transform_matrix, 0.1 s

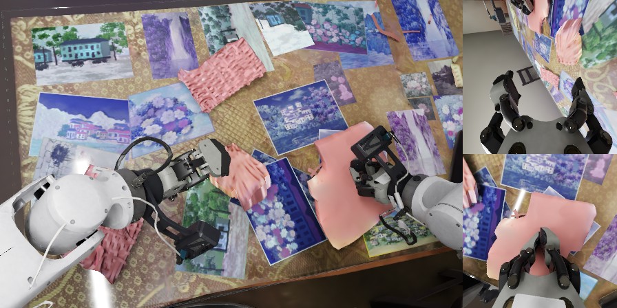R 383 -222 34, 50 36 -79, 58 -82 0, 0. L 351 94 150, 38 -78 -51, -22 46 -86, 103. Camera 155 185 853, 30 -18 -94, -4 -98 18
right matrix: 0.644 0.576 0.504 0.383 0.452 -0.818 0.357 -0.222 0.617 -0.002 -0.787 0.034; gripper: 0.000
left matrix: -0.901 -0.219 0.375 0.351 -0.435 0.456 -0.777 0.094 -0.001 -0.863 -0.506 0.150; gripper: 0.103

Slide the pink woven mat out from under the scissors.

right matrix: 0.646 0.578 0.499 0.368 0.456 -0.816 0.355 -0.225 0.612 -0.002 -0.791 0.032
left matrix: -0.901 -0.218 0.375 0.350 -0.434 0.456 -0.777 0.094 -0.002 -0.863 -0.506 0.149; gripper: 0.104
